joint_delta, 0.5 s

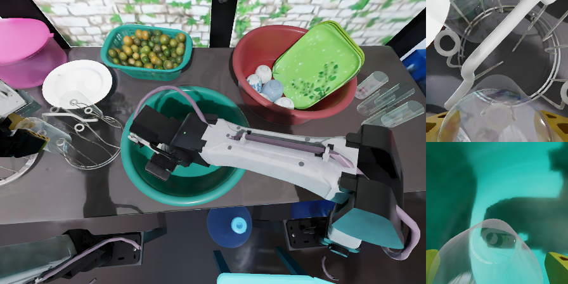R joints 62 120 96 -40 1 1, 241 133 85, 22 38 -90, 87 -49 1, 85. L joints 36 90 79 -71 24 79, 286 434 169, 33 -25 -91, -70 -71 -6, 58. Camera 65 29 570, 39 -7 -92, -7 -100 4

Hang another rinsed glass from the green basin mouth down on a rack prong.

L490522474521464484489
